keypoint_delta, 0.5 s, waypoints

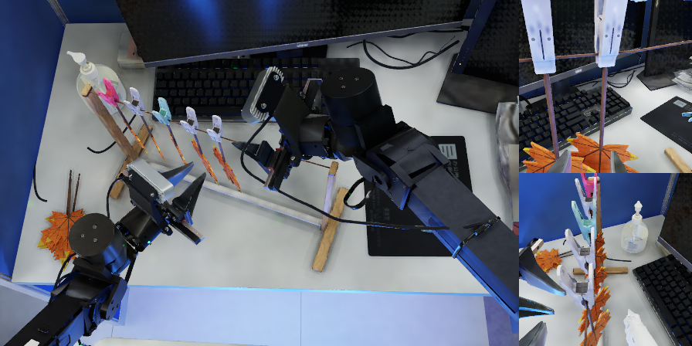R -58 668 341, -85 42 31, 36 3 93, 49. L -152 760 314, 64 7 76, 76 -3 -64, 24. Camera 987, -6 92 38, 100 6 0

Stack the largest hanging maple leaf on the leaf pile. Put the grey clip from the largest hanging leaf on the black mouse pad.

R490495493495489500498487509 L505496500506488494501486501
